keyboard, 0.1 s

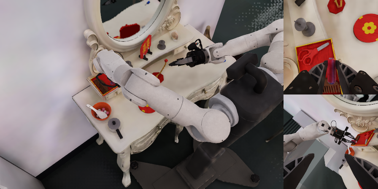R 164 946 759, -93 -9 -35, -28 80 53, 74. L -138 1077 754, 11 96 25, 44 18 -88, 18. Camera 1357, 0 85 52, 100 0 0

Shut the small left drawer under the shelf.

L> a1 f1 w1 k1 e2 x18
